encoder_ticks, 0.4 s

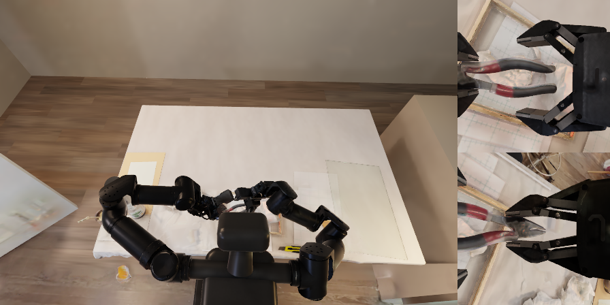R joints -36 -35 53 -128 3 52 77, 315 4 120, -22 58 -79, 93 36 0, 86. L joints 86 122 75 -140 100 49 20, 291 73 129, 18 -47 -86, -93 -36 0, 32. Camera -113 18 1270, 55 4 -83, 5 -100 -1
1638,1649,2653,593,2080,2634,2925,86,3025,3437,2903,460,3181,2607,2274,32

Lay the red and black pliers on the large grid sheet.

1639,1649,2653,593,2080,2634,2924,44,3025,3437,2903,460,3181,2607,2274,10
